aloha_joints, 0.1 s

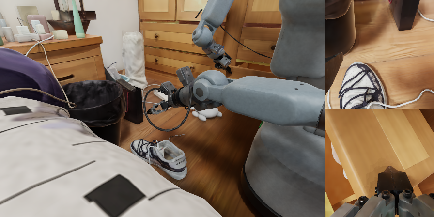R joints 40 76 -129 91 25 0 -72, 295 -332 265, -43 -57 -70, 41 57 -72, 0. L joints 93 -70 -26 -116 -17 28 -4, 415 216 222, 80 -11 -59, -14 -99 0, 101. Camera 8 694 580, 54 -69 -49, -79 -62 0
[1.624, -1.226, -0.461, -2.016, -0.289, 0.489, -0.073, 1.00, 0.704, 1.328, -2.243, 1.592, 0.437, 0.007, -1.263, 0.00]

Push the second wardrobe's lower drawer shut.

[1.624, -1.226, -0.461, -2.016, -0.289, 0.489, -0.073, 1.00, 0.716, 1.277, -2.300, 1.596, 0.394, 0.035, -1.248, 0.00]
